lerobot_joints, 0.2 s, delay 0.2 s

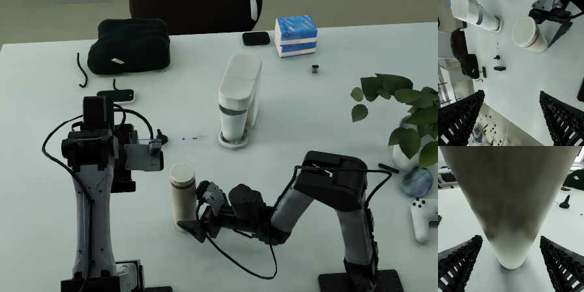R joints 63 109 33 59 0 2, 210 127 70, 44 85 -29, 88 -47 -2, 93. L joints 0 56 86 -86 10 91, 190 255 304, 55 -16 -82, -83 1 -56, 94. Camera -509 113 1123, 66 -6 -75, -8 -100 0
{"right_j1.pos": 63.4, "right_j2.pos": 109.0, "right_j3.pos": 33.4, "right_j4.pos": 58.8, "right_j5.pos": 0.0, "right_j6.pos": 1.7, "right_grip.pos": 99, "left_j1.pos": 0.4, "left_j2.pos": 56.1, "left_j3.pos": 85.6, "left_j4.pos": -85.7, "left_j5.pos": 9.8, "left_j6.pos": 90.6, "left_grip.pos": 100}

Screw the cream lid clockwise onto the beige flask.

{"right_j1.pos": 63.5, "right_j2.pos": 109.2, "right_j3.pos": 33.7, "right_j4.pos": 62.7, "right_j5.pos": 2.0, "right_j6.pos": 2.0, "right_grip.pos": 100, "left_j1.pos": 0.4, "left_j2.pos": 56.1, "left_j3.pos": 85.4, "left_j4.pos": -85.7, "left_j5.pos": 9.8, "left_j6.pos": 90.5, "left_grip.pos": 100}
